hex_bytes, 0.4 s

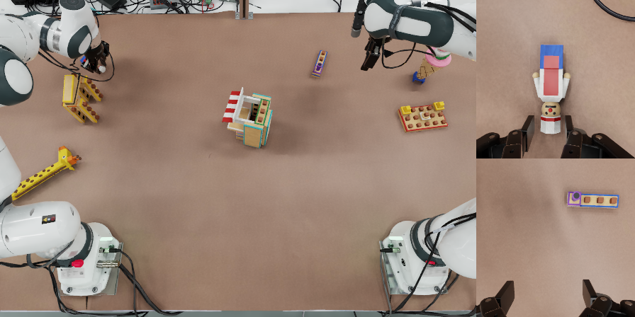R 418 836 667, 0 100 -1, 29 1 96, 82. L -574 1013 781, -21 97 9, 47 2 88, 40. Camera 1038, -1 94 35, 100 1 0

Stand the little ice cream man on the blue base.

80080080080080080017E8158068027F081180CFFF
